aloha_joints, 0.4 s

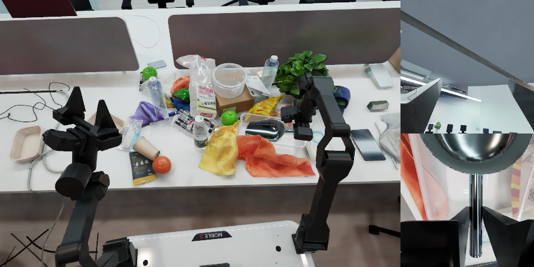R joints -8 123 119 -88 3 -82, 398 -375 117, -5 -4 -100, 96 -28 -4, 14. L joints 6 66 45 81 21 -40, 285 276 507, 50 -31 81, -63 -77 9, 85. Camera -80 45 876, 55 -3 -83, -8 -100 -2
[0.100, 1.153, 0.790, 1.406, 0.373, -0.707, 0.99, -0.140, 2.149, 2.072, -1.538, 0.048, -1.427, 0.16]

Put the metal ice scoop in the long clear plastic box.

[0.100, 1.153, 0.790, 1.406, 0.373, -0.707, 0.99, -0.078, 2.175, 2.027, -1.501, 0.157, -1.364, 0.00]
